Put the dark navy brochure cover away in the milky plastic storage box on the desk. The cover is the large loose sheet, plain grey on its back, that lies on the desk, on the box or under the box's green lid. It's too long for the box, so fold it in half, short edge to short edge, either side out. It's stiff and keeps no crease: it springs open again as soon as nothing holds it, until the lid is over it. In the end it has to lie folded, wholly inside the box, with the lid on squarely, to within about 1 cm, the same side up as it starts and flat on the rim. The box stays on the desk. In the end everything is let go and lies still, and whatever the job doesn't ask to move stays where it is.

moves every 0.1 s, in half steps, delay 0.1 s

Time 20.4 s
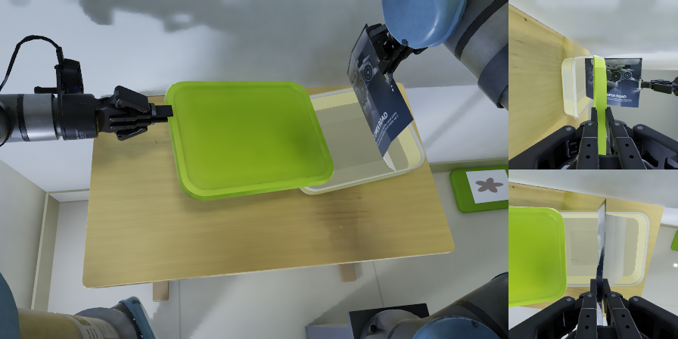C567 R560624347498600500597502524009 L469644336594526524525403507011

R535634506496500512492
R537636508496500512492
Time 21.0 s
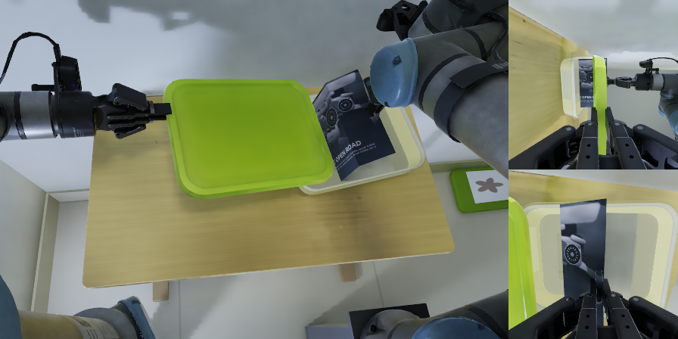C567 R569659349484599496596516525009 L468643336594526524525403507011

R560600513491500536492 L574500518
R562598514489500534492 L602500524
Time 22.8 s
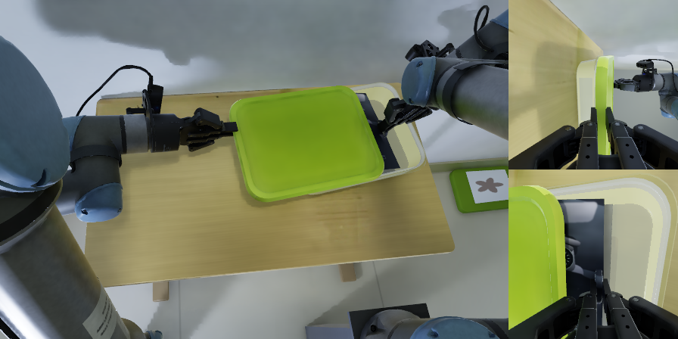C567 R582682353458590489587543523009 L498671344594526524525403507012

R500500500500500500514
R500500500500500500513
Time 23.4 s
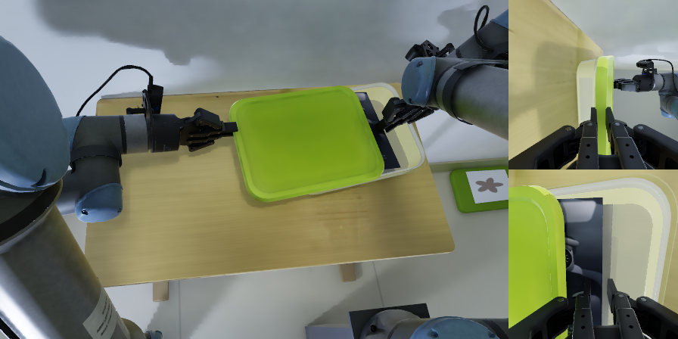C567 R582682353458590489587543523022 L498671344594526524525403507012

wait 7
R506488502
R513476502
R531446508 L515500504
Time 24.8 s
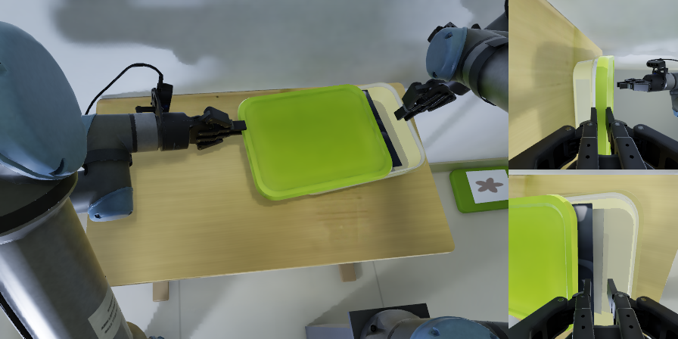C567 R590670354459591489588542523022 L505671345594526524525403506012

R545464514512502461500 L592500527502500501490
R551468516515502446500 L572500521
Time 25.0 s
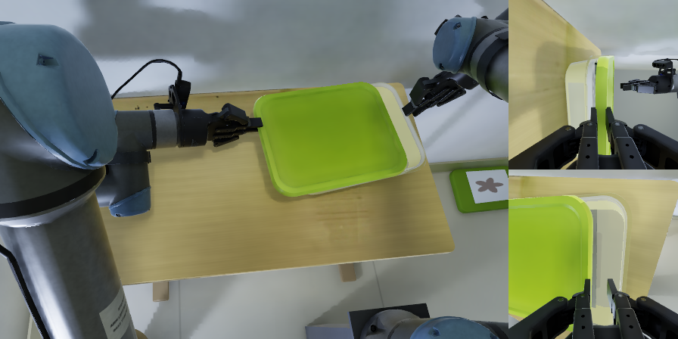C567 R594667355466594491591535523022 L513671348594526524525403506012

R555472514514502445500 L551500516
R542478511511500458500 L524500508
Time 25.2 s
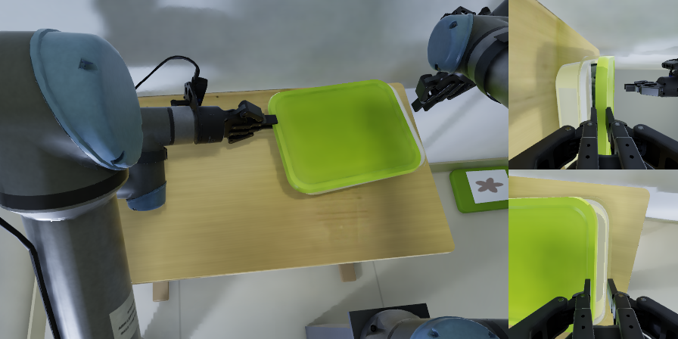C567 R597665356478597494595522524022 L519671349593526524526404506012

R528484506508500473500 L511500506
R510492503504500488500
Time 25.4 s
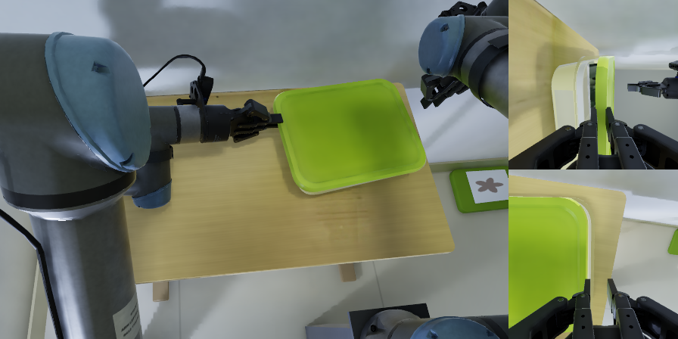C567 R602662358496600498597504524022 L522671350593526524526404506012

R504496501
hold
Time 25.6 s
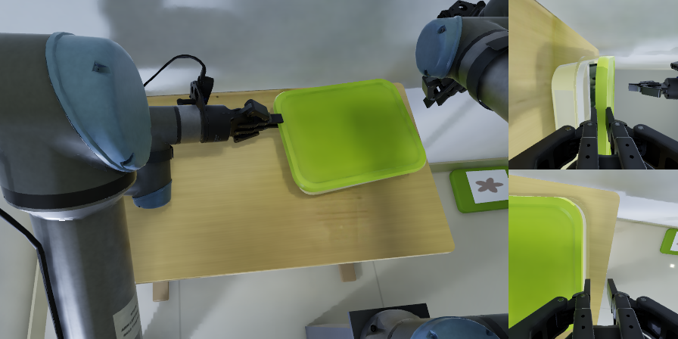C567 R603662358499600499597501524022 L522671350593526524526404506012

hold
hold
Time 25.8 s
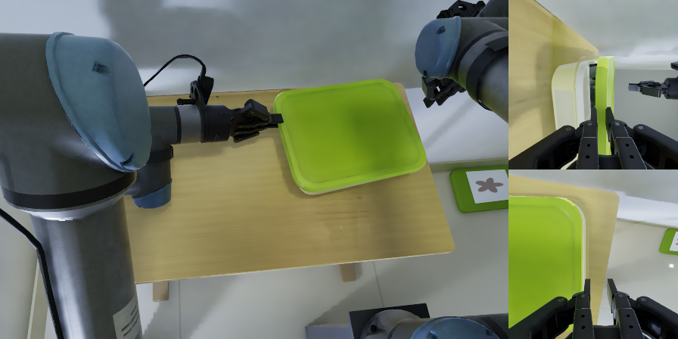C567 R603662358500600500597500524022 L522671350593526524526404506012

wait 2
L508502503
L516504505
L524508505
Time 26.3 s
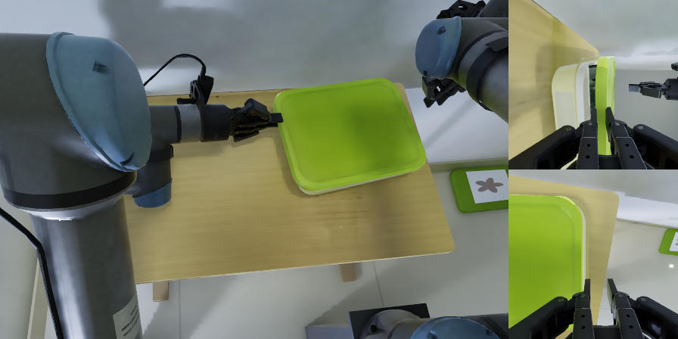C567 R603662358500600500597500524022 L522671350593526524526404505012

L522508504499500502490
L509504502
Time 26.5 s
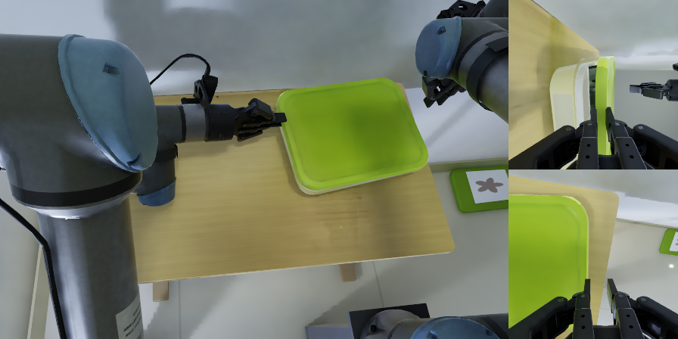C567 R603662358500600500597500524022 L524671351593527524526404505012

L495502496
L491498496
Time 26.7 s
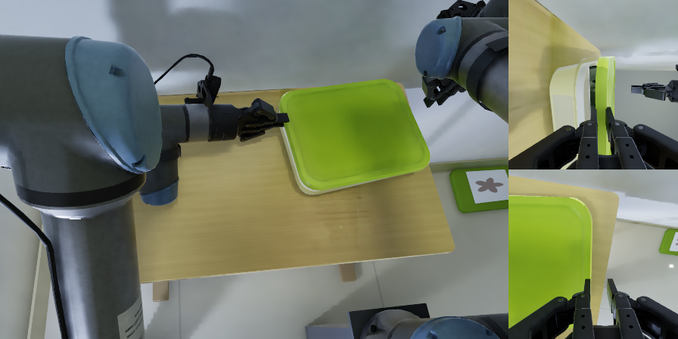C567 R603662358500600500597500524022 L525672351593527524527404506012

L495498496
hold
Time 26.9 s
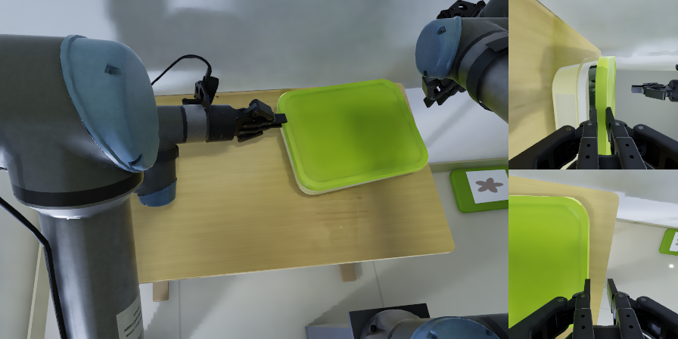C567 R603662358500600500597500524022 L524672351593527524527404506012

hold
hold
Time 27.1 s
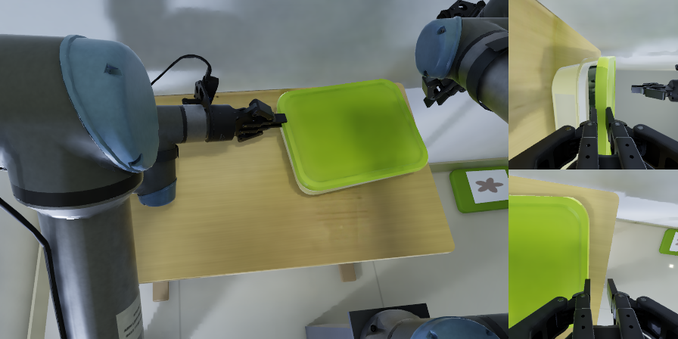C567 R603662358500600500597500524022 L524672351593527524527404506012

R511490498 L501492498500500500514
R522478497 L501488498500500500510
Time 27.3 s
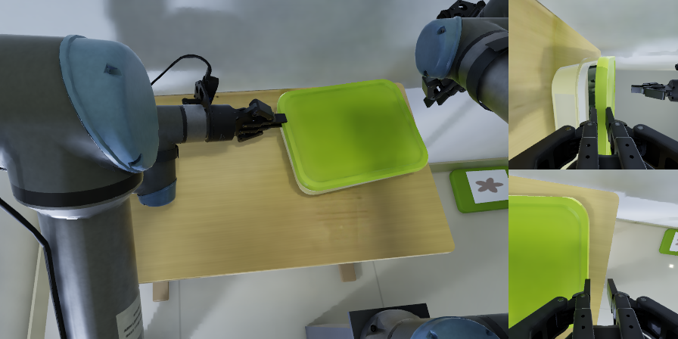C567 R603661358500600500597500524022 L524672351593527524527404506012

R549452494500500500514 L492490497500500500510
R568434493500500500514 L482496494
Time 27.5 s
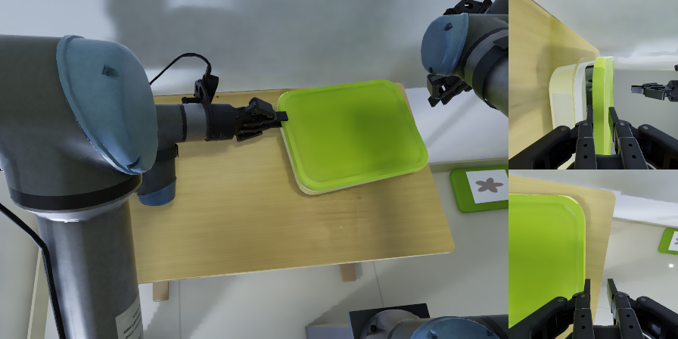C567 R605660357500600500597500524022 L524671351593527524527404506020

R565438494500500500518 L472498494
R546456495500500500506 L469498492
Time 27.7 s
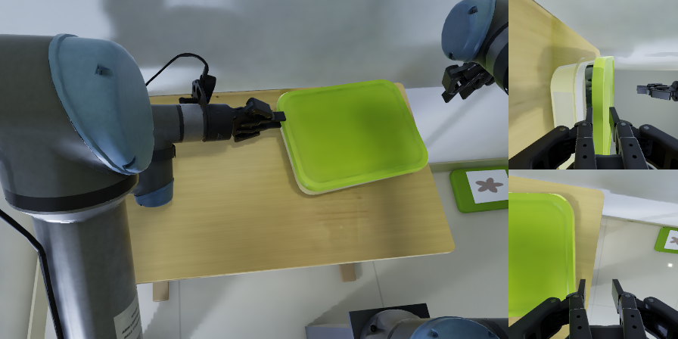C567 R612653357500600500597500524035 L522671350593527524527404506022

R520480497 L465480486500500500506
R508490499 L463464480500500500506
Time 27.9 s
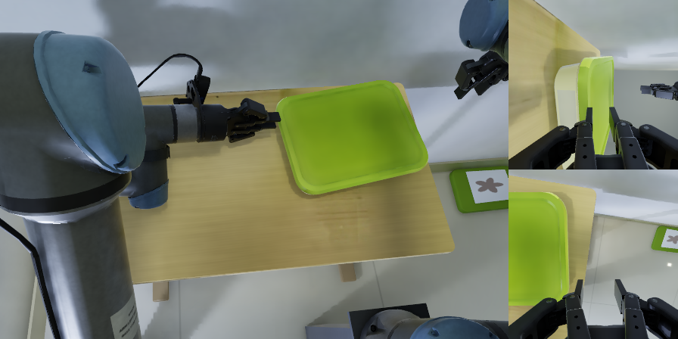C567 R616650356500600500597500524040 L519671350593527524527404506022

L453436472500500500514
L447426468500500500509
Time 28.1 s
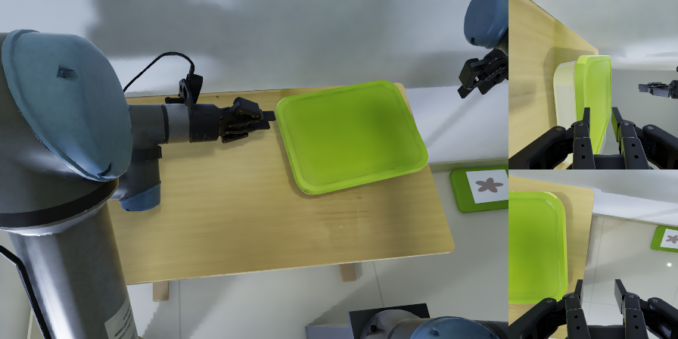C567 R616649356500600500597500524041 L516667348593527524527404506028

L456434472503500500511
L470454480
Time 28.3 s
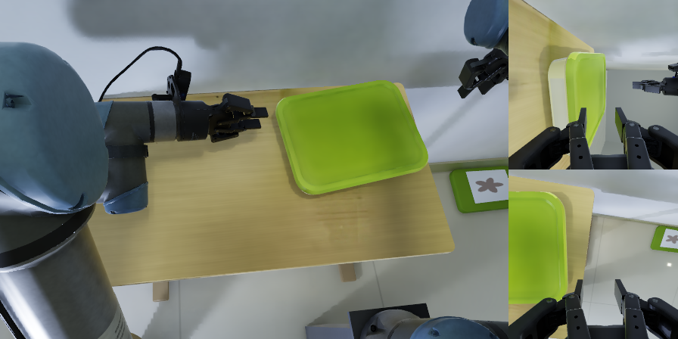C567 R616649356500600500597500524041 L511660345593527524527404506037

L489482492
L495492496
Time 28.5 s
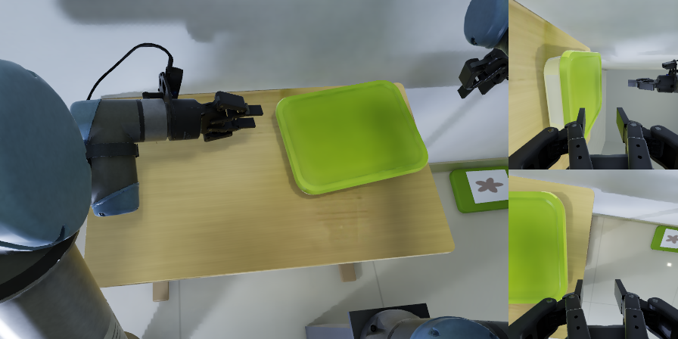C567 R616649356500600500597500524041 L509656343593527524527404505040

hold
hold
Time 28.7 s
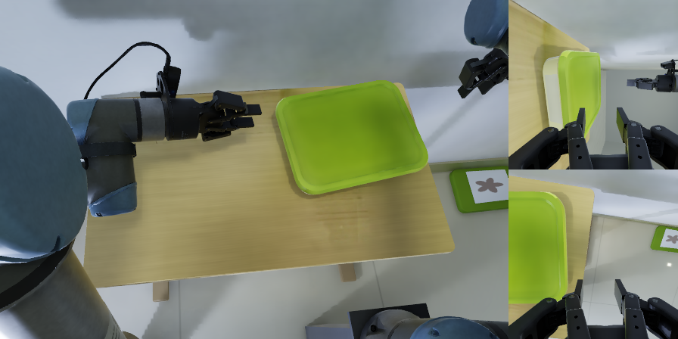C567 R616649356500600500597500524041 L508656343593527524527404505040

hold
hold
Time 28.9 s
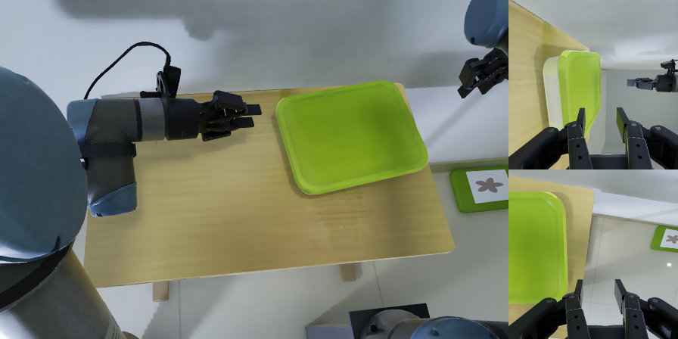C567 R616649356500600500597500524041 L508656343593527524527404505040

hold
hold
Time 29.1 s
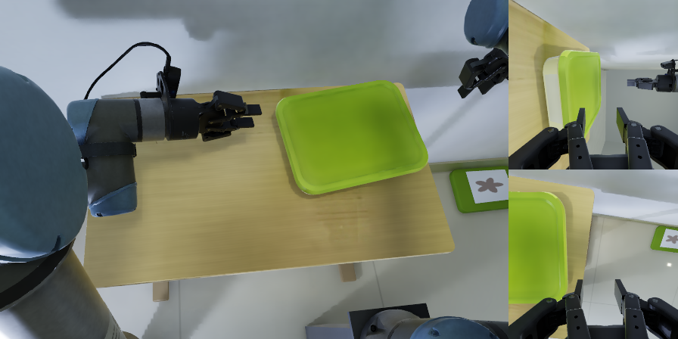C567 R616649356500600500597500524041 L508656343593527524527404505040

hold
hold
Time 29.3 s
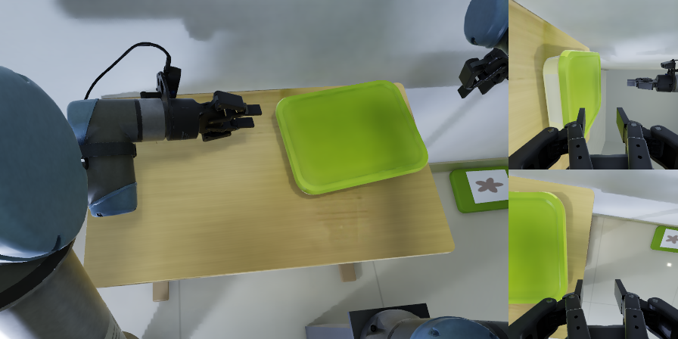C567 R616649356500600500597500524041 L508656343593527524527404505040

hold
hold
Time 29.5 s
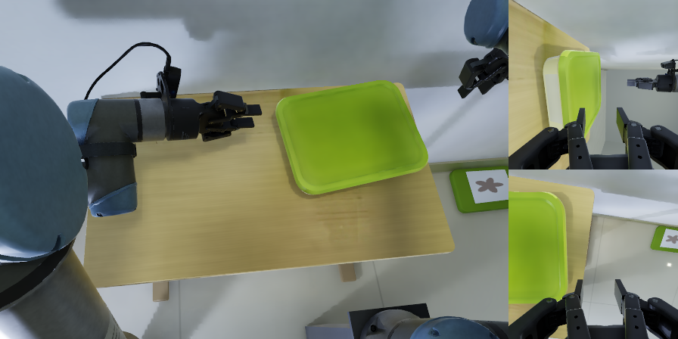C567 R616649356500600500597500524041 L508656343593527524527404505040

hold
hold
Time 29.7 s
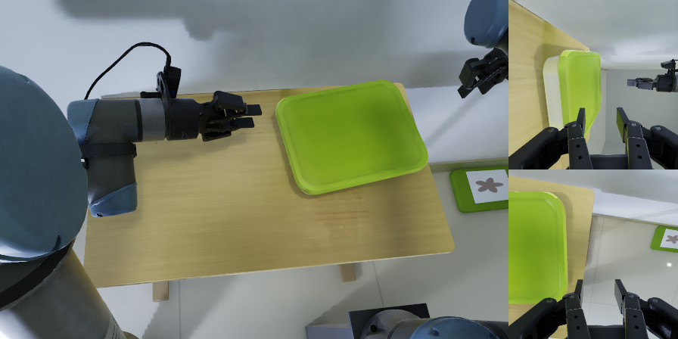C567 R616649356500600500597500524041 L508656343593527524527404505040

hold
hold
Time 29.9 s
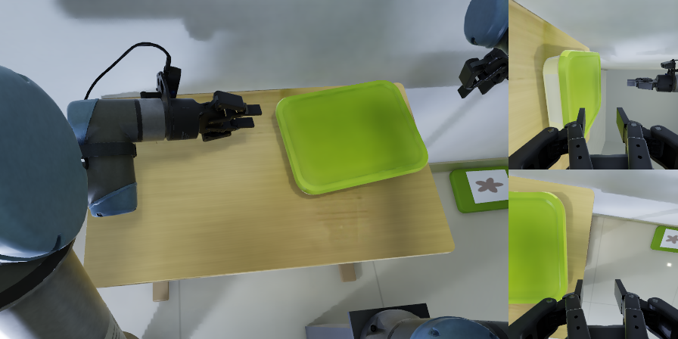C567 R616649356500600500597500524041 L508656343593527524527404505040

done
